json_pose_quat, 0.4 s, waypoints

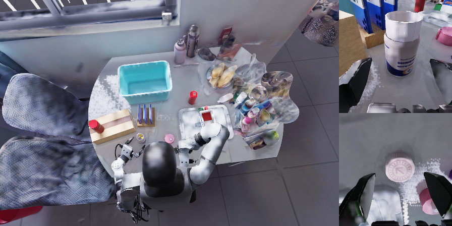R 151 -101 48, -2 -1 -100, 10 99 -1, 64. L 225 148 39, 75 -62 -22, -64 -77 0, 78. Camera -21 -20 1068, 37 -2 -93, -8 -100 -1
{"right": {"position": [0.151, -0.101, 0.048], "rotation": [0.008, -0.051, -0.999, 0.006], "gripper": 0.064}, "left": {"position": [0.225, 0.148, 0.039], "rotation": [0.214, 0.734, -0.263, 0.589], "gripper": 0.078}}

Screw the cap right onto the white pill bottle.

{"right": {"position": [0.153, -0.102, 0.031], "rotation": [0.004, -0.050, -0.999, 0.004]}, "left": {"position": [0.254, 0.122, 0.026], "rotation": [0.214, 0.736, -0.263, 0.587]}}
